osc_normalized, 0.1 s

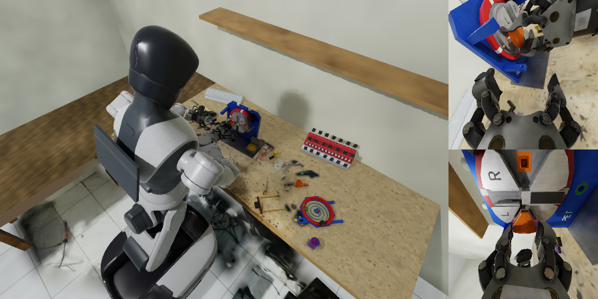R 528 90 165, 100 9 0, 0 0 -100, 48. L 482 184 138, 49 -86 -17, -82 -38 -44, 99. Camera -269 -590 1164, 47 43 -77, 67 -74 0

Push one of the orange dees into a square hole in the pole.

[0.016, 0.002, 0.000, 0.000, 0.000, 0.000, 0.95, 0.000, 0.000, 0.000, 0.000, 0.000, 0.000, -0.65]
